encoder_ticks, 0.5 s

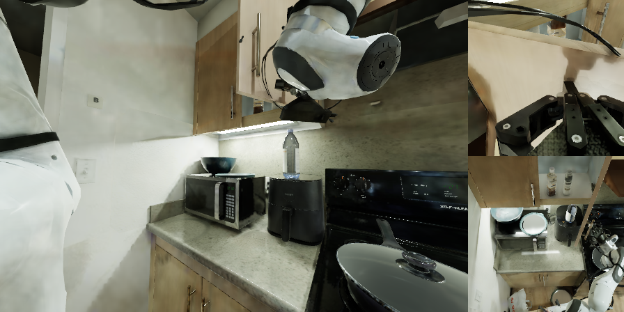R joints -23 -18 -24 -128 111 97 -114, 508 -232 639, 80 45 40, -50 86 3, 0. Camera -29 -287 359, 90 44 6, 44 -90 1
1790,1845,1775,596,3315,3147,753,0

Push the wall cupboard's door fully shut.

1829,1779,1895,547,3400,3337,669,0
